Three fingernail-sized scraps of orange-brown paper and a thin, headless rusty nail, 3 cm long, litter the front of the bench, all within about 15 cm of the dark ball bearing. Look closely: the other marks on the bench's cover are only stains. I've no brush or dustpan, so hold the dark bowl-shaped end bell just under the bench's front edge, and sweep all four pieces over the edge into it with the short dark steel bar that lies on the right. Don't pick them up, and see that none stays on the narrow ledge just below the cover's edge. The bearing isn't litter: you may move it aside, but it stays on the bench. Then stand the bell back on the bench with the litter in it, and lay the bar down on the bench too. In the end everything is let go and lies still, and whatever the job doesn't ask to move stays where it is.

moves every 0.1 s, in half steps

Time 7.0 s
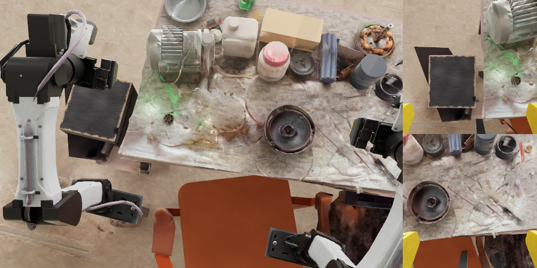C576 R602695296512586549598499478094 L441698337511588546597500477094

R513520496498492501500 L510518497498510501500
R526540490498486501500 L520536491499518503500
R548576480497470499493 L541570485497540503491
R558596473497454499493 L560588477499556504491
R562608470497442499490 L572602470499570504488
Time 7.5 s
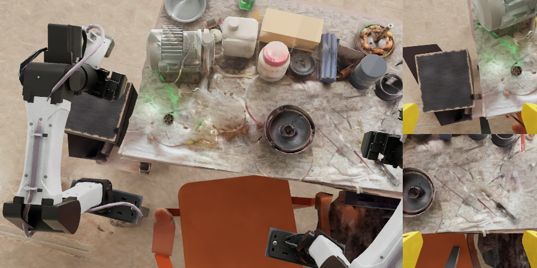C576 R611708293508589545599500483088 L445710336514591540593501464086

R557608475499434498494 L578608467497576505492
R561614480499430498492 L576608467497578503490
R563620480502430499494 L576606467499576503493
R567620479502430499491 L574604470499576503490
R569620478503430497494 L574606470496576501493
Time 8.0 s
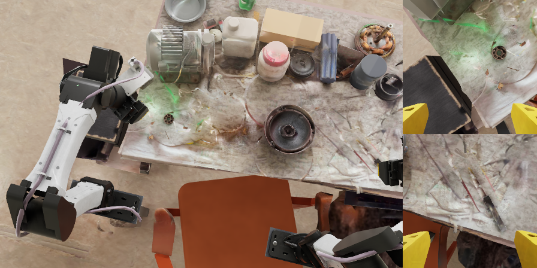C576 R627734285492592539599502516074 L460735330526593525567501426069

R571620479503430497491 L572612470494576502490
R570622475503432497494 L572616469494576502493
R551598483505446496495 L559594475496558501495
R541568495508462493500 L545572483497538499500
R528536503510476491500 L529546493501522496500
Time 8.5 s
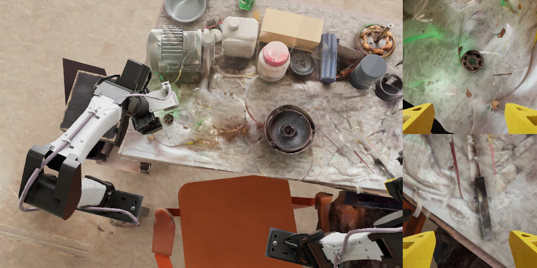C576 R639759280477592532588505547064 L471757325530595510533499406058

R518526505508486493500 L522534495501512496500
R511520503505494496500 L517520494499508496500
R504518501 L515512495499506496500
R499516498 L512504498501506496500
R497512499 L510502499501504496500
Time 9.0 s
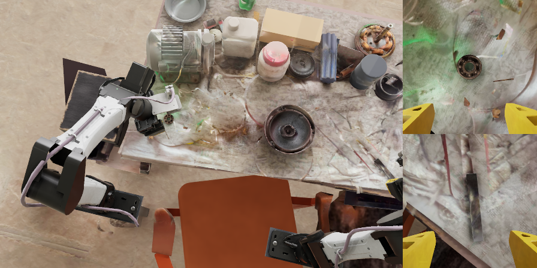C576 R642762281479592533585500552064 L473762325530595509530499405058

R497510499 L510502497501504496500
R499508498 L510502497501504496500
R499508498 L510502497501504496500
R499508498 L510500499501504496500
R499508498 L510500499501504496500
R499508498 L510500499501504496500
R499508498 L510500499501504496500
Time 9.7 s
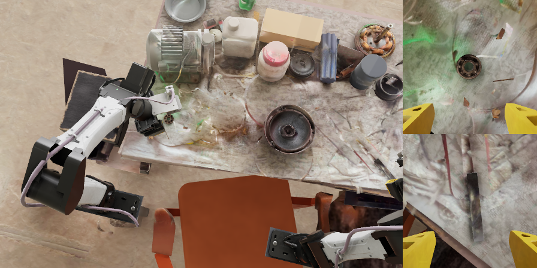C576 R642763281479592533585500552064 L473762325530595509530499405058

R498506501 L510500499501504496500
R499504503 L510500499501504496500
L508500498
L506500498
L504500499
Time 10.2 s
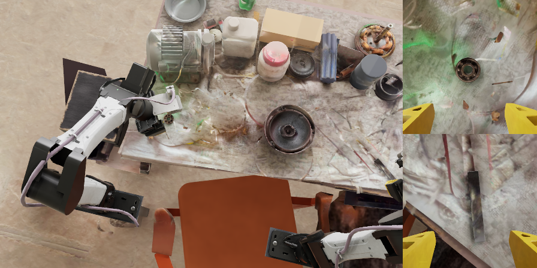C576 R642763280479592533585501552064 L474762325532594509529499404058

hold
hold
R493506511503494501500 L509516503
R489514518503488501500 L515530508
R490530520501482502500 L511550507499500504500
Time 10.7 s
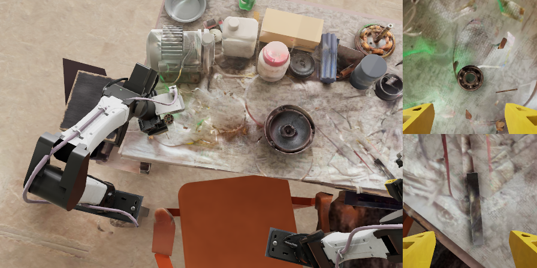C576 R642765281477591534584501554064 L476765326533594510527500404058

R490542522500480500500 L504560507499496509500
R490544520498488501500 L502556508499496509500
R487538519497498503500 L500552506499494509500
R485528513 L500536506500494506490
R487522513 L497526503500494506490
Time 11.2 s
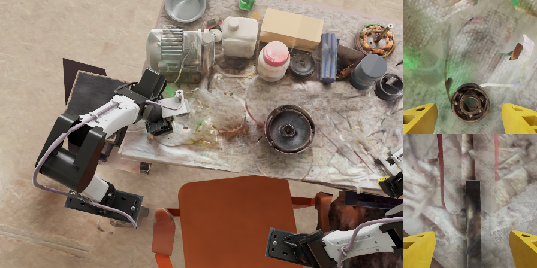C576 R641773284475591532581501559064 L479775327532594509526500403051

R489516510 L495514504502494506473
R490512507 L493508504502494506477
R492508507 L491506505502494506464
R494504506 L491506505502494506470
R500502500500500500500 L501468516507494502470
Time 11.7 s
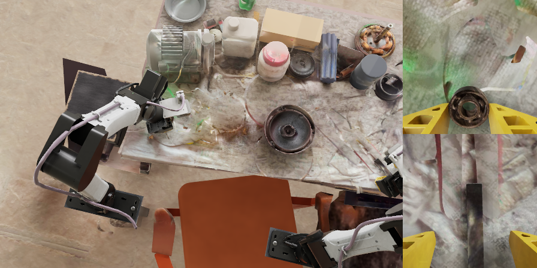C576 R640775285475591532581502559064 L479776327532594509526501404031

R504502492 L509430527512494498470
R504502492 L531408526512500498490
R501500496 L559394534517506494490
L595432528514522498490
L615474518508534504490
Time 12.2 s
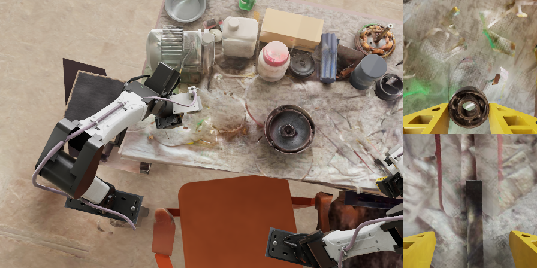C576 R640775284475591532581501559064 L487765328533594508519502402031

L632496525501540502490
L636502532498538501490
L638492550501536496490
L640486558504538492490
L639488560504538494490
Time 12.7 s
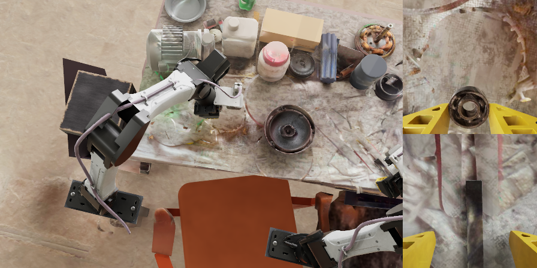C576 R640775284475591532581501559064 L516767333532595497492499400031

L639492560504540494490
L614508554508532491490
L586522546511522488490
L545524528506512492490
L528518521504506494490
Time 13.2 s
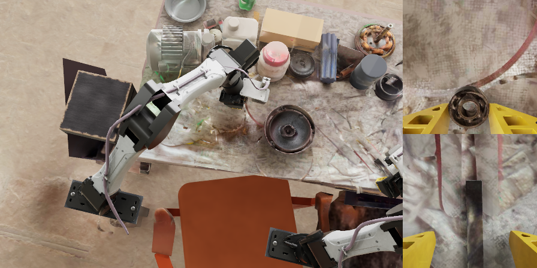C576 R640775284475591532581501559064 L536774342533594492474501404031

L519506515504502494490
L519496513504500494490
L505504503499500498514
L493518490495500504510
L491518492495500504522
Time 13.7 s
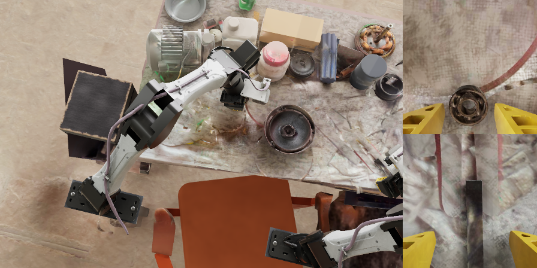C576 R640775284475591532581501559064 L536775342533594492473501404044

L491518492497500503513
L503464501501500497508
L511412509506500492500
L510384505513502494500
L513362508521504493500
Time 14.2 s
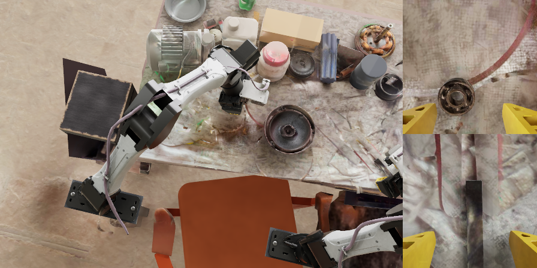C576 R640775284475591532581501559064 L535772340530595489473498404054

L518380490533526492500
L522412476543546490500
L521440460548562493500
L513458448547568497500
L513456450548572499500
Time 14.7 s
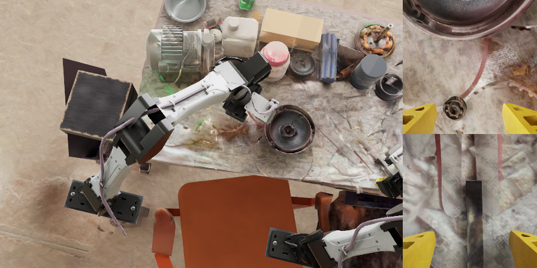C576 R640775284475591532581501559064 L540762331534594498447517417054

L516446453549572497500
L519440454553572494496
L519442454553572494500
L518446452553572496495
L519448454551572496500
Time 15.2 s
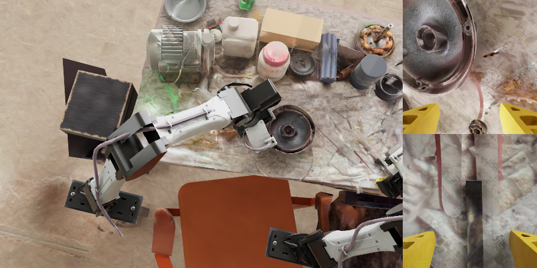C576 R640775284475591532581501559064 L546757316539592505415538464049

L512484471538554500500
L508518491525534505500
L500524506516516505500
L498520513510506505500
L497520509506500506500
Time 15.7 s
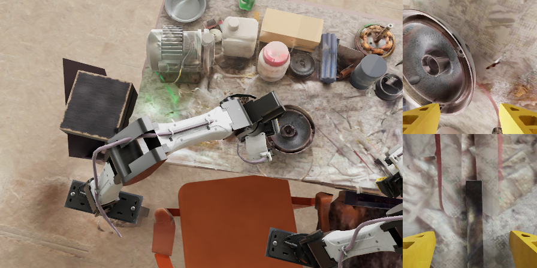C576 R640775284475591532581501559064 L548758313541591508410542486049

L497516509506498506500
L501510504501496502500
L503506497496494499500
L502504499496494499500
L501506497496494499500
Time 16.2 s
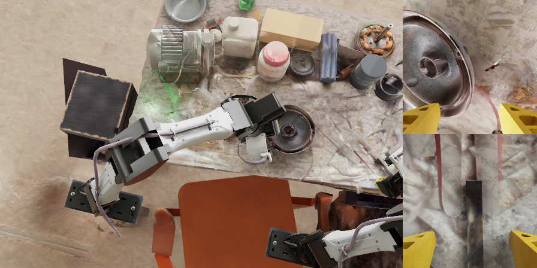C576 R640775284475591532581501559064 L548759312540591507410541486049

L500506500496494499500
L500506500496496501500
L497506499
L500506500
L498506501
L498506501
L498506501
L498506501
L498506501
L498504501
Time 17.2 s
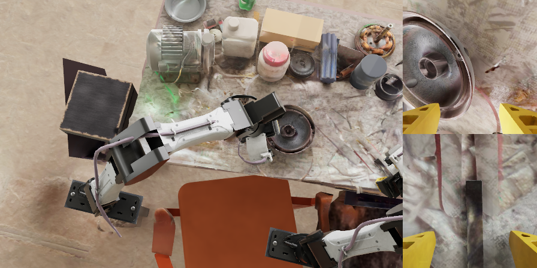C576 R640775284475591532581501559064 L548760312541591507410541485049

hold
hold
hold
R502502499501500497480 L506506500500498500500
R502504499499500498480 L513510500504496499500
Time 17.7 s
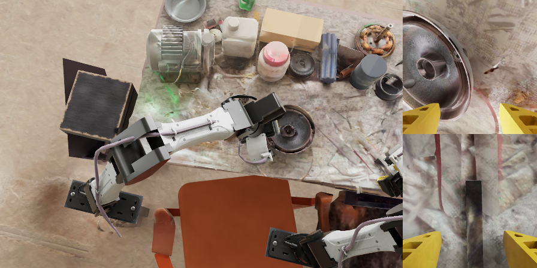C576 R641775285475591532581501559049 L548761312540591506410541484049

R497504499500500500471 L518522503
R497504497500500500479 L523528505
R497504497500500500466 L520536508
R495504497498500501475 L518538511
R495504497499500503488 L521530512
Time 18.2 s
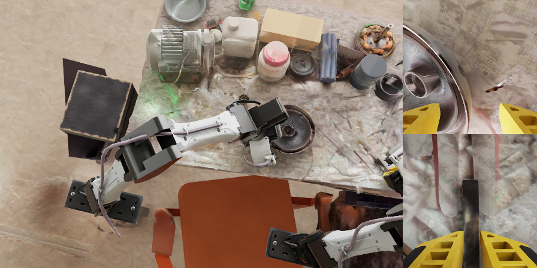C576 R641775285476591533581500559013 L552769311540592506410540483049

R495502497499500503489 L521524512
R507466502503500495489 L521514514506498498494
R520430510505500488490 L522506516507498496494
R511406520505500490490 L524496515508498493495
R508388533506502487490 L521492514506498494500
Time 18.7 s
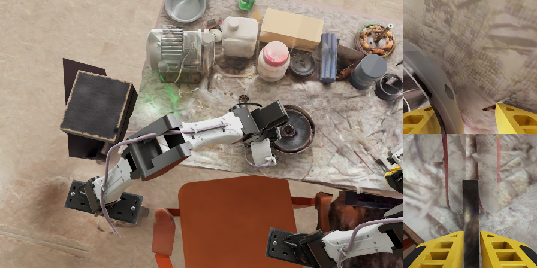C576 R640769285475591532581502559013 L553774312539592505410539483042

R467416548507502489490 L517490513507498496494
R429450559504504494490 L514488512507500496495
R404472560 L514488512507500496485
R399480558501508504490 L514488512507500496487
R417480550501510504490 L510490511506500498470
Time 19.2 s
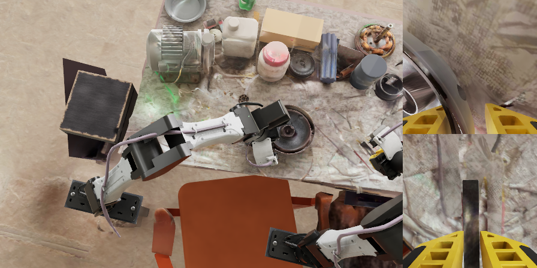C576 R625762296477592532578498562013 L554774312541591506411541483022

R433478540501512504490 L505492509506500500475
R456480527501512502490 L502494508504500501483
R468482519503512501490 L502494508504500501483
R481484512502510499490 L502492508504500501483
R484486509502508499490 L502492508
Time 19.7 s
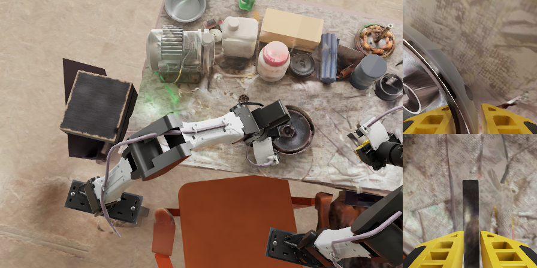C576 R617760301476591533580499560013 L554773312541591506411541483018

R496500499500504500490 L502484508
R503514489497502503490 L502474508
R505512490 L505450509505500496490
R501512491 L507428510508500493490
R500510494 L510400511510500491490
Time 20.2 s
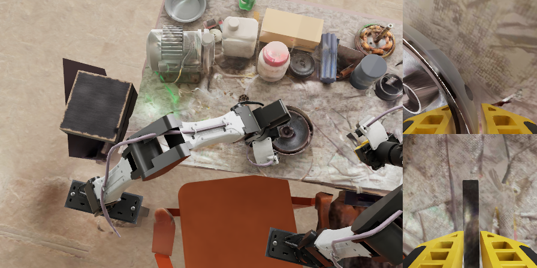C576 R617761301476591532581500559013 L553773312538592505410538482018

R500508494 L513372513510500486490
R500508494 L519348515513502481490
R500508494 L530326520514502472490
R498508494 L541306524518502465490
R498508494 L551288528521502460490
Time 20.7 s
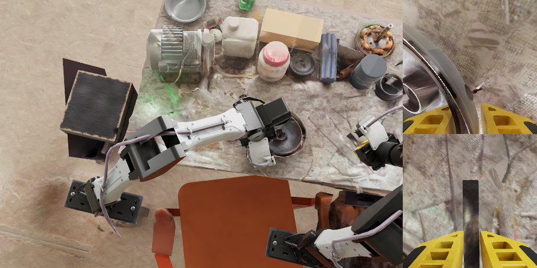C576 R617761301476591532581500559013 L548768309528596501406527480018

R499506496 L556284530521502455490
R499506496 L553290529521502453490
R499506496 L546312525520502458490
R499506496 L538332521519502462490
R499506496 L536350520517502463490
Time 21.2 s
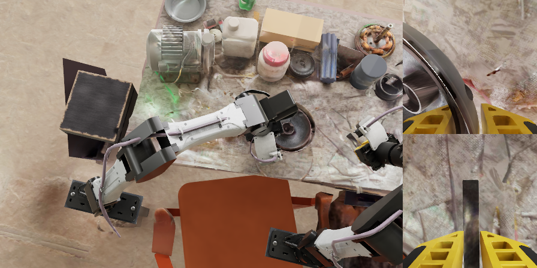C576 R617761301476592532581501559013 L550757311532595502407532480018

R499506496 L536356520518502465490
R499504496 L536356520518502465490
L536358520517502463490
L536360522517502463490
L535362523517502463490
L536362520517502463490
L536362520517502463490
L536362520517502463490
L536362520517502463490
L536362520517502463490
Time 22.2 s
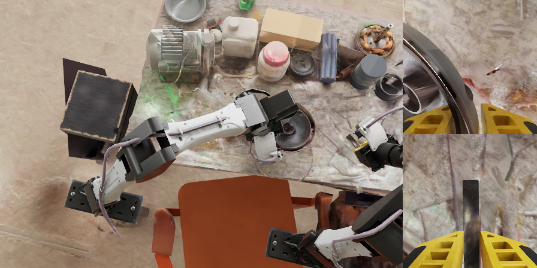C576 R617762300475592532581501559013 L551756311532595502407532480018

L535362518517502463490
L535366516518502465490
L525382513516502470490
L516408510512502477490
L511426509509502482490
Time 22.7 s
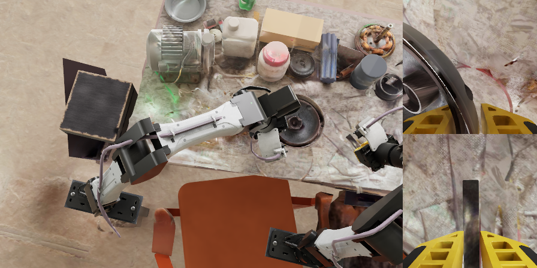C576 R617762300475592532581501559013 L554748312540592506410540482018

L511430509509502482490
L513430508509502482490
L513430506509500482490
L513430506509500482490
L511430509509500482490
L511430509509500482490
L511430509509500482490
L511430509509500482490
L511430507509500482490
L511432507508500485490
L511442507506500487490
L508458506505500490490
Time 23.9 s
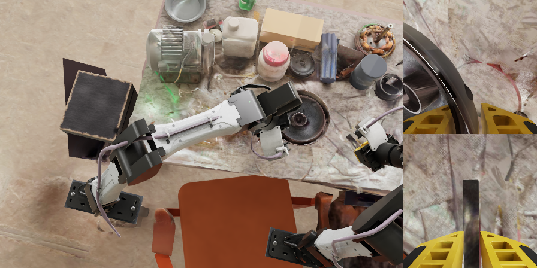C576 R617762300475592532581501559013 L555742313544589508412545483018

L501474502504500494490
L499478503
L499478503
L499478503
L498478501
L498478501
L498480501
L499482503
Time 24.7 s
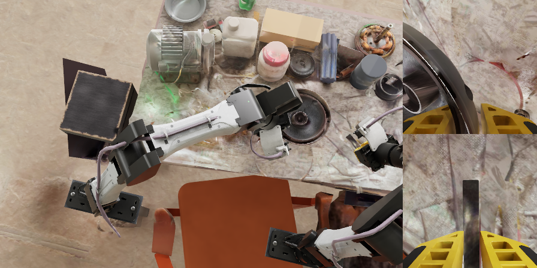C576 R617762300475592532581501559013 L555741313545589508413546483018

L499486503
L498488501
L500490500
L498490501
R489486510503502497490 L481508479503502503490
R475474521507502496490 L463526455505502509490
R458472526505502496490 L438538430504500511490
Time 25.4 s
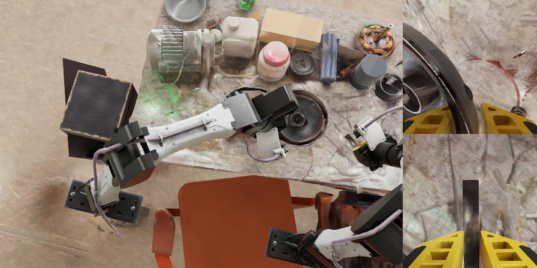C576 R615762301476591532580501560013 L552741310545589511413546485018

R445472532505504496490 L424548407500498513490
R433478534504506499490 L418548400497496509490
R426484532502506499490 L416546407498492507490
R422484533500508500490 L414544414498488507490
R422484533500510500490 L413548419499486509490
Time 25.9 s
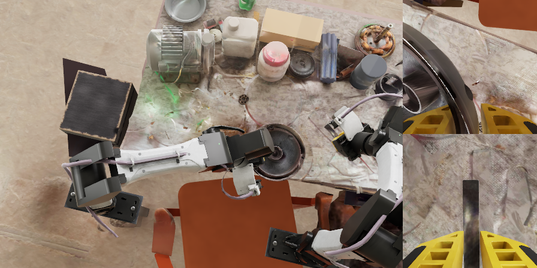C576 R601760308475591534579499562013 L538746291544590510411544488018

R404484535500514500490 L413554419499486511490
R388484536500516500490 L414558421501486510490
R364484535501520502490 L414558423501484510490
R354484534499524503490 L413558425502484512490
R346484545497528505490 L413558431504482511490
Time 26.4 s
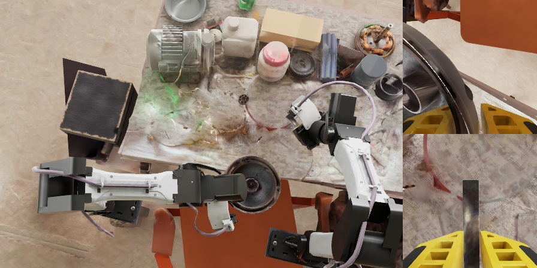C576 R574760316474590534578499563013 L522751271542591508411543486018

R346484558499532504490 L413558433505480509490
R346486556499536503490 L417568443507480508490
R345484554501536502490 L420578452507478510490
R347484534500536500490 L427610481511478515490
R348484524499534498490 L428638504514476519490
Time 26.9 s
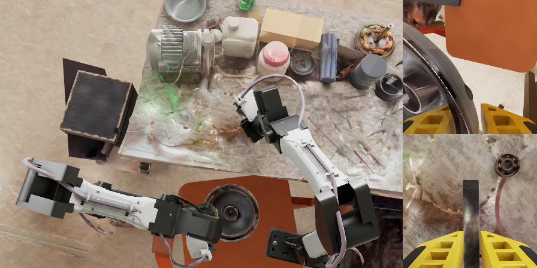C576 R535761320475591532582503557013 L509762252542591505411542483018

R346484518501532497490 L435650527519478519490
R345482514504528499490 L433658538520480523490
R342480506506526500490 L430652543522482522490
R341480501508526499490 L431646545521484520490
R339480495508524499490 L429642548521486519490
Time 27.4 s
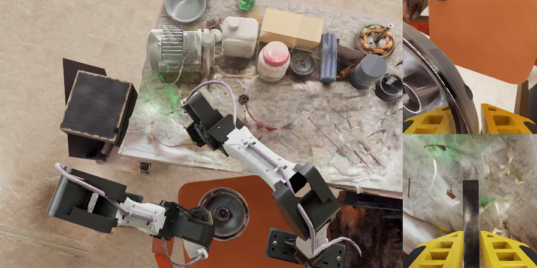C576 R503762317478593530585504552013 L505783252541591507412542477018

R339480491509524501490 L424640552521486520490
R341480490511522501490 L421614567519490526490
R344478491511522503490 L421588582517494528490
R344482491512520505490 L442544588514496519490
R345488489512520505490 L461518582514498512490
